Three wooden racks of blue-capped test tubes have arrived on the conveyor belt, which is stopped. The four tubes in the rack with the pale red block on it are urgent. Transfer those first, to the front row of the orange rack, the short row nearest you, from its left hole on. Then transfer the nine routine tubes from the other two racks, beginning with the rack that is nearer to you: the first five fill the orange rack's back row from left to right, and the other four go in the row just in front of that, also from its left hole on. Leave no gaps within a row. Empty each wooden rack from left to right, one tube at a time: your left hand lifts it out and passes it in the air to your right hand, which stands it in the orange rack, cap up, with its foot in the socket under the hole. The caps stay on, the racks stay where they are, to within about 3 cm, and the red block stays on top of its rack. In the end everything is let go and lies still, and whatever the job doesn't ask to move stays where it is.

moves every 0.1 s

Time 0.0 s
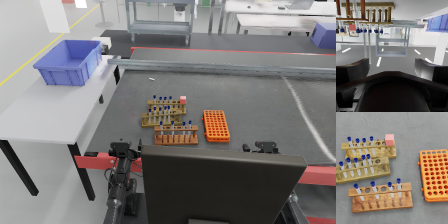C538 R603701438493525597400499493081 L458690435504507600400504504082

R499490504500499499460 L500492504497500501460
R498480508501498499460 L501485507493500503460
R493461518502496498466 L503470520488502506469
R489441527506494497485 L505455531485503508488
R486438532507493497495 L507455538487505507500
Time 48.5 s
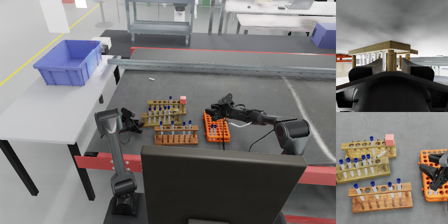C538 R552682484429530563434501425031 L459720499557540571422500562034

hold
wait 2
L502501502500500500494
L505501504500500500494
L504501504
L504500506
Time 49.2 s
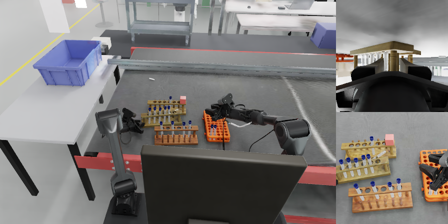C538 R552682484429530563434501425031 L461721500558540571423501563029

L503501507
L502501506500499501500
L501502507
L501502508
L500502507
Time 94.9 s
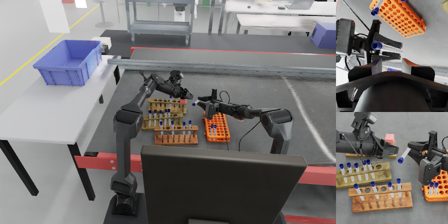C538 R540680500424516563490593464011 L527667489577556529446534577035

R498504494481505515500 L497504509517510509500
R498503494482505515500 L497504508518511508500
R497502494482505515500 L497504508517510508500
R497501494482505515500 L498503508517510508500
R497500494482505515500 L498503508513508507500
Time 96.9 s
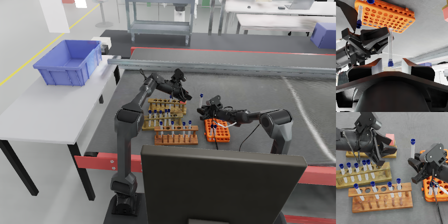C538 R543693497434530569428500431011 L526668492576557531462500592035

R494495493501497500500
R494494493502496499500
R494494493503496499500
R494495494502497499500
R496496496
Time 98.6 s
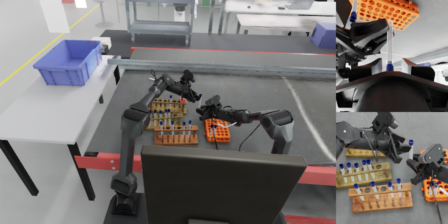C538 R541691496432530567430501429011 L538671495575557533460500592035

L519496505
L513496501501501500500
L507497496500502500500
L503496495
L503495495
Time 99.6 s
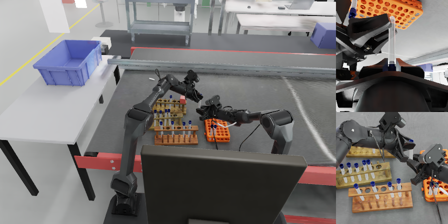C538 R541691496432530567430500429011 L542672496576558531461501592014

L500495498
L500496498
L500496499
L500496499501500500506
L501497499
R501501500500500500522 L501497499
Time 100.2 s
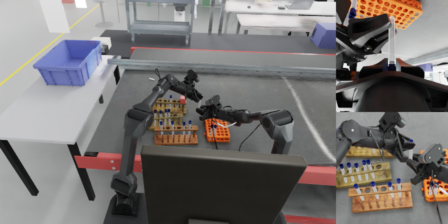C538 R541691496432530567430500429015 L542671496575558532461500592014

R501501500500500500522 L501498499
R501501500500500500512
L500501502
L499503502
L499503502
R506502495 L499502502
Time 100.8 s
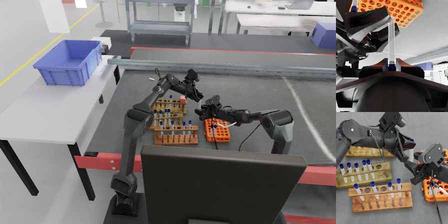C538 R541691495432530567430500429031 L542670495576557532461500592014

R512502490 L499502502
R518498485 L499502502
R521494483 L500502502
R515495487 L500502502
R512493491499500500500 L500502502
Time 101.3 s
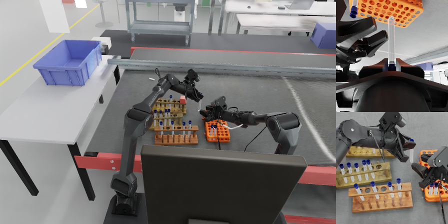C538 R547688491432529567430501429031 L542670495576557532461500592014

R511492493 L499501502
R511492494497500499500
R511495496497501499500
R508500498497501499500
R508500501497502499500
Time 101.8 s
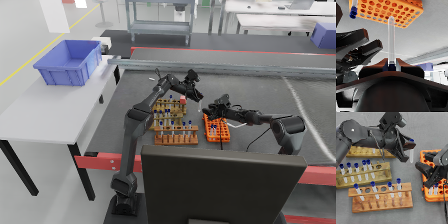C538 R550684488430529566432501427031 L542670495576557532461500592014

R509500502497502499500
R509498502497502499500
R510496502498503499500
R509496502498503499500
R508498504498503499500
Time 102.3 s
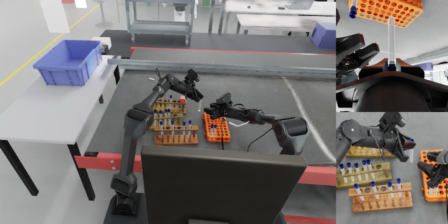C538 R551682487430530565432501426031 L542670496576557532461500592014

R507501505498503499500
R507503506498503500500
R506503506498504500500
R506503506498504500500
R505503506498503500500
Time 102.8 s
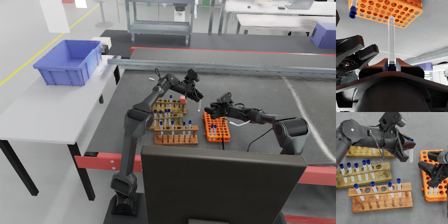C538 R552681487430530565432501426031 L542670496576557532461500592014

R505503505499503500500
R504503505499503499500
R503504504
R502504502
R500502501
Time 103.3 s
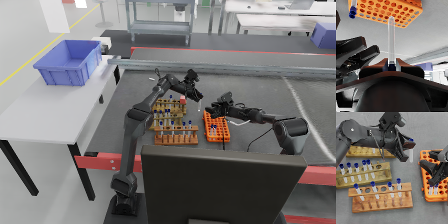C538 R553682488432531567430501428031 L542670496575557532461500592014

hold
hold
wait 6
R491498504
R483496509
R474494514
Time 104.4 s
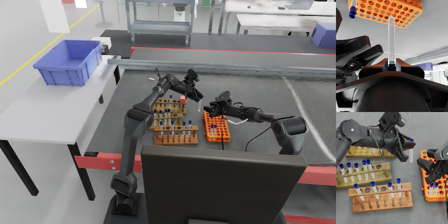C538 R550681490433531567430501429031 L542670496575557532461500592014

R471493516
R474495516
R480496515500499501500
R488497509
R494497503
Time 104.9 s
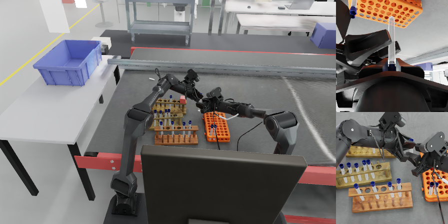C538 R542681497432532566430501428031 L542670496575557532461500592014

R497496498500500501475
R498495497501500501475
R499495497501500501489
R501495499 L501501498
R501495498 L501501498
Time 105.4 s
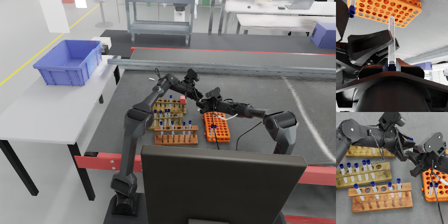C538 R540681497432531566431500428011 L542670496575557532461500592014

R501496498 L501501498
R501496498 L501501498499501500523
R501496499 L501501498499501500523
R501498499 L501501499499500500512
hold
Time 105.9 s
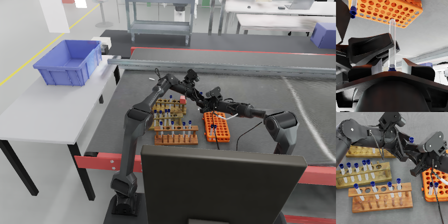C538 R541680496432531566430500428011 L542670496576557532461500592036

hold
hold
L492498497
L483495495
L472501502501497500500
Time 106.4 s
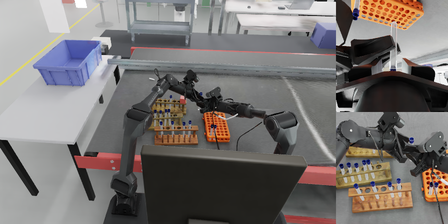C538 R541680496432531566430500428011 L541671495575558531461502592036

L465504512502494499500
L469506515503494499500
R505501496 L471511521503492499500
R511502491500501499490 L472514525503491499500
R514502489 L473515525503491498500
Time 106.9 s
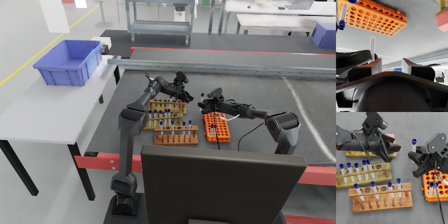C538 R543681495433532567429500429011 L528676501573557539452501588036

R519502483500501500504 L472517526503490498500
R525504479 L471521528502490498500
R526505477500500500490 L472522527502490499500
R527506475500500500490 L472524527501491499500
R528507473500500499504 L471524527501491499500
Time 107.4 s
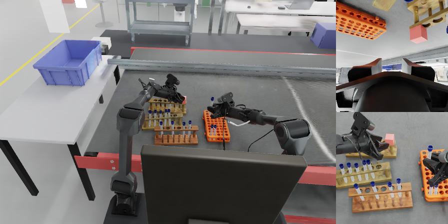C538 R556682486436532570426499432011 L517683512568554550440500580036

R528509473 L472523526501491499500
R528510474499500499490 L472524526501491500500
R528512474499500499490 L471524525501491500500
R527513475498501500504 L472523524501492500500
R521525480 L472523524501492499500
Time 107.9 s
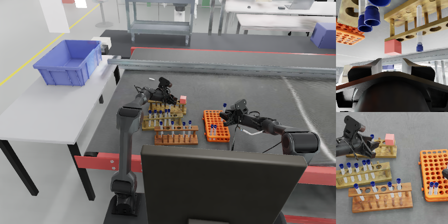C538 R569684475438531572424502434011 L507693523561552559430501572036

R515535486497500501490 L471523524501492499500
R510537491 L474519521501493499500
R503535499498500501504 L480513516501495500500
R497534505498499502500 L486506510502497500500
R495531507497499502490 L491501507
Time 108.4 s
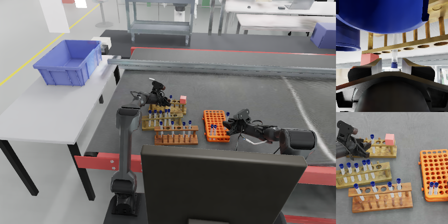C538 R573695473440532573424503435011 L497702530555551566423502563036

R493527506498499502490 L494498505502500500500
R492522503498498503504 L495498504
R489516504498498503500 L497497501
R488511505498497503490 L498495500
R487509505498497503490 L499494499
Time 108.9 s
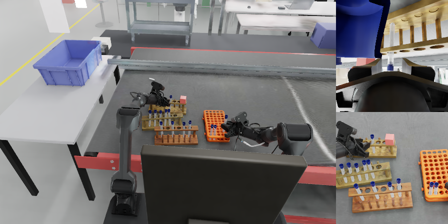C538 R572700474440533573423502436011 L496703532554551567422502562036

R487507507498497502504 L500494498
R487505508499497502500 L500494498
R489505508499498502490 L500494498
R492506506 L500494498
R494506504499498501504 L500495498
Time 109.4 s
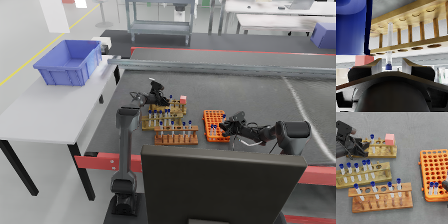C538 R570700476440532573423501436011 L495703532554551567422501562036

R494506503 L502496498
R494506502499498501490 L502496498
R494506502 L502496498
R494505502499497501504 L501497498
R494503501 L500498499
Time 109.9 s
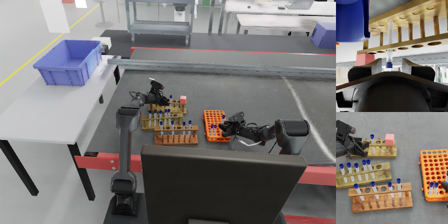C538 R570702477440533572423500436011 L495701532555550567422501563036

R495500500500498501490
R496499499
R497499499501499500504
hold
R499499500500499500490
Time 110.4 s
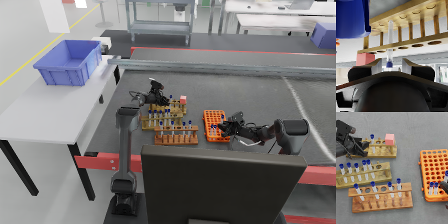C538 R569702477438533571425500434011 L495701532555550567423501563036

hold
R501500500500500500504
hold
R501501500500501500490
R501504499 L502501503500499500500
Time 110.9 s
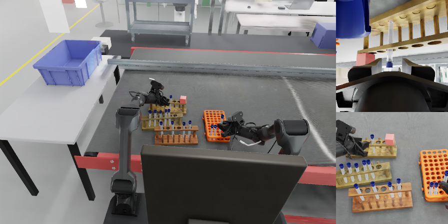C538 R568702477438532571425501434011 L495701532555550567423501563036

R502506499500501501504 L503501505
R502508498 L503501507
R501509497500500501490 L505503508
R501510498 L507506508500498500500
R502509499500501500504 L508507506
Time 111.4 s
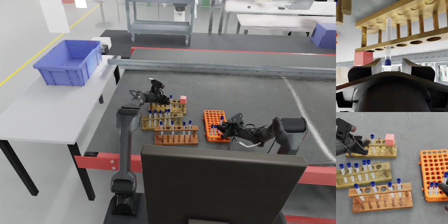C538 R568704477437531571426500433011 L496701534555550567423500563036

R503509499 L509507507
R503510498500501500490 L508505509
R502509498 L506505509
R502509498500501500504 L506505509
R502509498 L507504509
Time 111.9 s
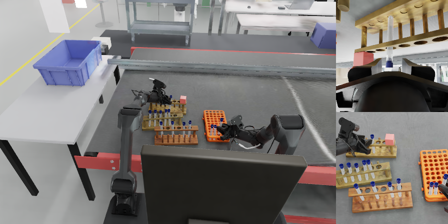C538 R568707477437531571425500434011 L499702536555550567423500564036

R502508497500501500490 L506504508
R501508497 L506503508
R501509497500500500504 L506503509
R501508497 L506503509
R501508497500500500490 L507502509
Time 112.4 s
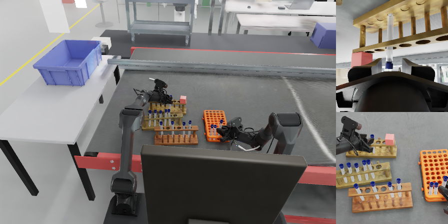C538 R568710477437531571425500434011 L500702538555550567423500563036

R501508497 L507501510
R501507497500500500504 L506501509
R501507497 L507501508
R501508496500500500490 L508501508
R501507496 L508500507
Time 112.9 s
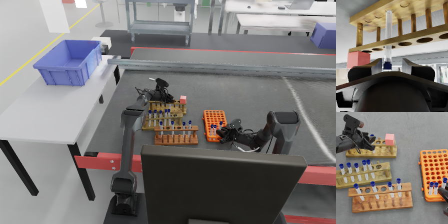C538 R568713477438532571425500434011 L502703541554550567422500563036

R501507496500500500504 L507500504
R501508497 L506500502500500499500
R500507496500500500490 L505500501
R500507497 L504500502
R500507498501500500504 L503499503
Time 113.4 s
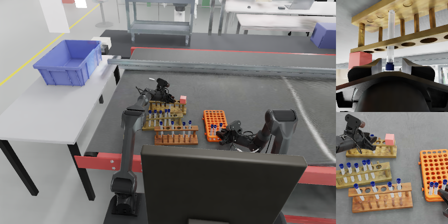C538 R569717477438532572424499435011 L503703541555551566423501564036

R499506497 L502499503
R499503497501499500490 L502499503
R499502496 L502499503
R499502495499499500504 L502499503
R499502495 L501498503
